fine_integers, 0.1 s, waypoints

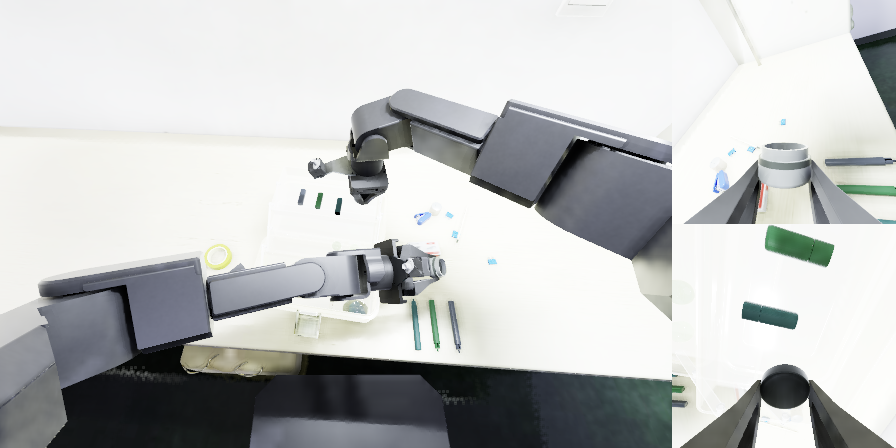R 593 -24 147, 2 1 -100, 100 9 3, 35. L 422 -134 153, 20 -93 -31, -94 -9 -34, 35. Base. Camera 219 25 645, 52 1 -86, 0 -100 -1
59253,-2398,14650,21100,23108,360,3529,42233,-13365,15331,14089,-16448,13817,3483,0,0,0

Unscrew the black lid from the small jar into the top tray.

59222,-2219,14468,21125,23131,328,2442,42239,-13345,15320,14214,-16361,13814,2222,0,0,12
